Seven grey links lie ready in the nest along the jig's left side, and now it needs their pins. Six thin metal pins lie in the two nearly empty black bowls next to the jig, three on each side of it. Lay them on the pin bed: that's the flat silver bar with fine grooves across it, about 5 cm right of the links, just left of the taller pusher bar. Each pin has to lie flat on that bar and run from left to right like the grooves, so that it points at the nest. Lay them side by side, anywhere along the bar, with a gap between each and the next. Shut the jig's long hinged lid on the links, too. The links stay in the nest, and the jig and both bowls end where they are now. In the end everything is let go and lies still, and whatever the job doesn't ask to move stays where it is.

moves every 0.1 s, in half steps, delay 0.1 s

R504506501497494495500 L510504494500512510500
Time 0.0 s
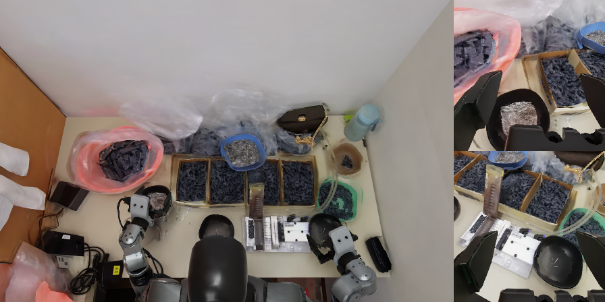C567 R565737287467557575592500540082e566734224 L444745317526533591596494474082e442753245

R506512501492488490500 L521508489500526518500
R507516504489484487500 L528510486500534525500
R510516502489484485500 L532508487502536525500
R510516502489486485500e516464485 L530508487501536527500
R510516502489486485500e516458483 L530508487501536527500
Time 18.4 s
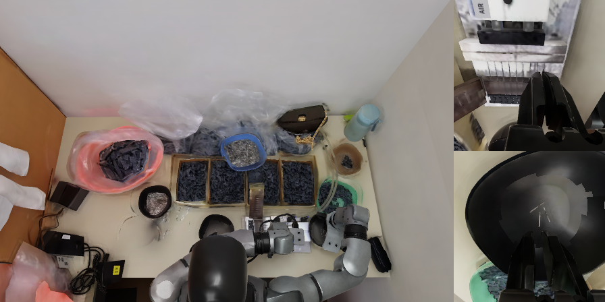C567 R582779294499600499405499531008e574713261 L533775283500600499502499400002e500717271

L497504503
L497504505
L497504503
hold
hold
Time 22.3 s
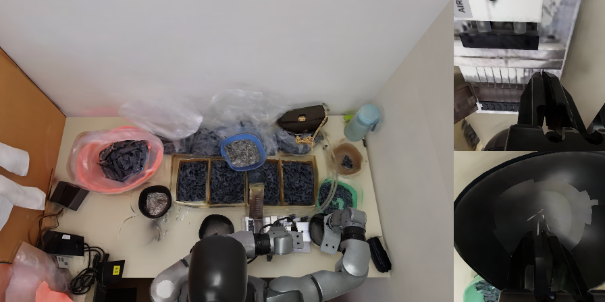C567 R581782294500600500405500532008e575714260 L533779281499600500502500400002e500718270

R497504497498500501492 L500500500500502500507
R499504496
R499504496
R497504495
R497504495
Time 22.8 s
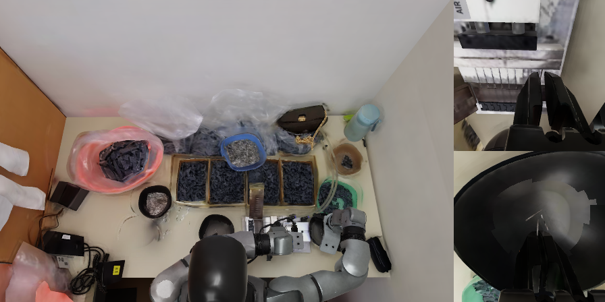C567 R581782294499600500405499532000e575714260 L533779281499600500501500400006e500718270

R497504495
R499500498 L500498500
R500494500 L500496500
R500484498 L500492500
R500476500 L500490502
R501470504 L500490502
R496464507 L498486501
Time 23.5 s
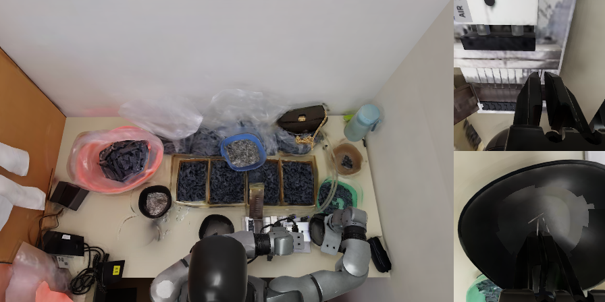C567 R581781292499600498405500532000e575713260 L533778281499600500500500400006e500718270

R496462507 L496482501
R492458508 L496478501
R494468509 L498484500
R490468508 L498482500
R488466507 L494478500e492478515
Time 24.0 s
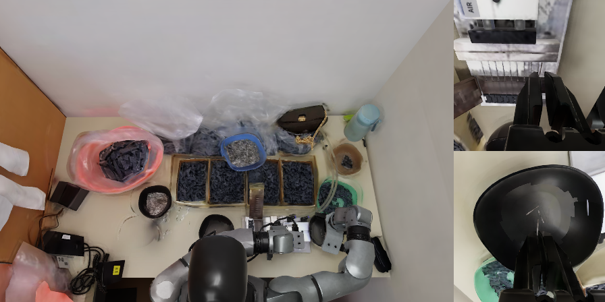C567 R580775292499600498405500532000e576709259 L533775281499600500500500400006e499716272

R484460506 L494474500e491474518
R486468507e501472494 L493482494
R490480508e500478498 L496492493
R497492503 L498496500
hold
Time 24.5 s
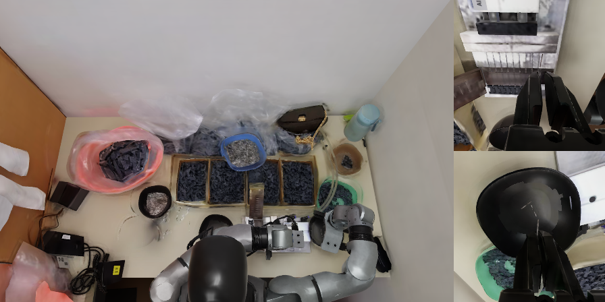C567 R578770292499600498405500531000e576706258 L532771281499600500500500400006e498713274

R501494504
R500492506
R502492507
R500494506
R501496504
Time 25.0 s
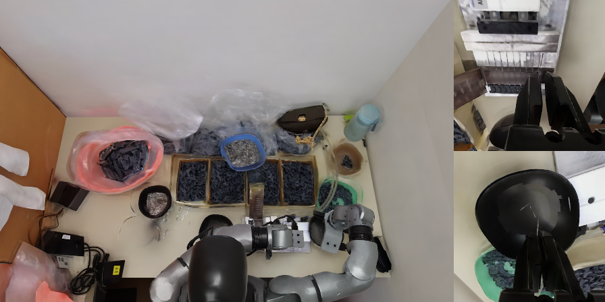C567 R578769293499600498405500531000e576705258 L532771281499600500500500400006e498713274

hold
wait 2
R491498502502504500500 L489496503500504500500
R481494503502508500500 L478494507500508500500
R477496502500508500500 L476494504498512500500
R471500499498514501500 L475496500498518500500
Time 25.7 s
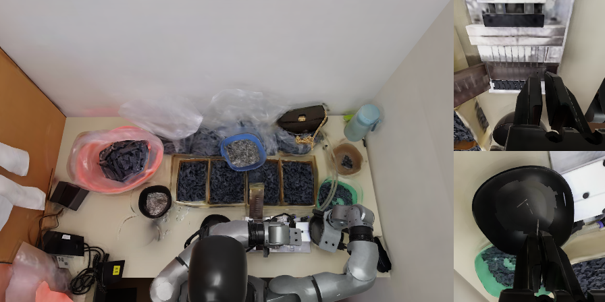C567 R576768294499600500406500534000e576704257 L529770283499600500499500400006e496713277

R471502501498518500500 L473500501500524500500
R471502501500520502500 L475500502500522500500
R471502499500520502500 L475500500498524500500e474474522
R471502499500522502500 L475500502498524500500e472468522
R473504501500520502500 L475502500498522500500
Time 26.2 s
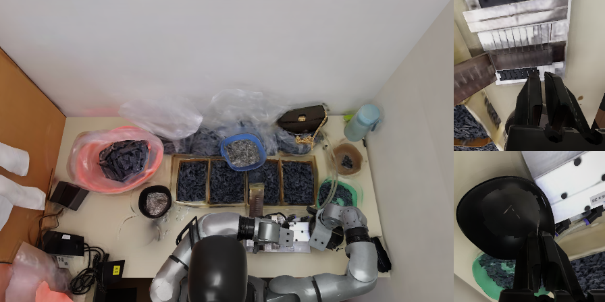C567 R571768294500600500411500546000e576704256 L523769285499600501484501401006e489711283

R473504501500520502500 L474506496496524501500
R471504501498522501500 L474500504498524500500
R473504500498520501500 L477498509500522498500
R471504501498520501500 L477498509502524499500e477470511
R469506501500522502500 L477498509502526499500e475468508
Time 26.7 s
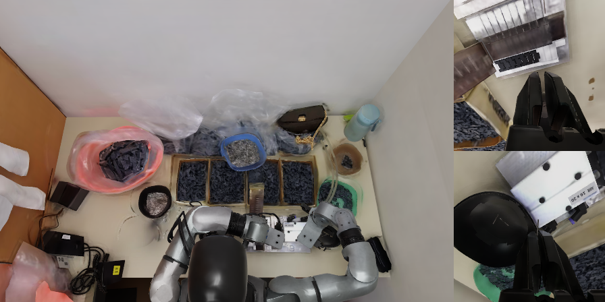C567 R565768295499600499420500559000e576704256 L517769286499600499468499405006e483706287

R471506501500520502500 L478500507500522498500
R471506499500520502500 L477502502496522499500
R471504501498522500500 L477498511500524498500
R471504501498520500500 L479496511502524499500
R471504501500520502500 L479498509502524499500
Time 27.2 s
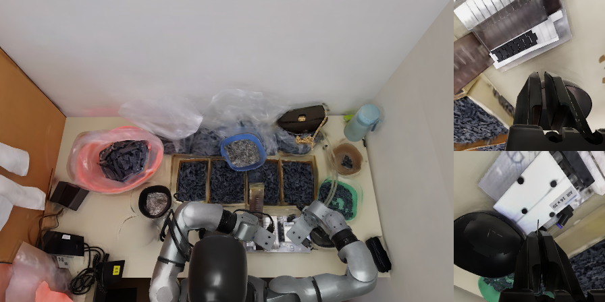C567 R560769295500600499430500572000e576705256 L511769287498600498453498412006e477700289

R470502503500520502500 L477498511500526498500
R470502503500518502500 L479498511500522498500
R470502505500520500500 L479498511502524499500
R470502505502520500500 L477496511502526499500
R470500505502518500500 L479496511502524499500
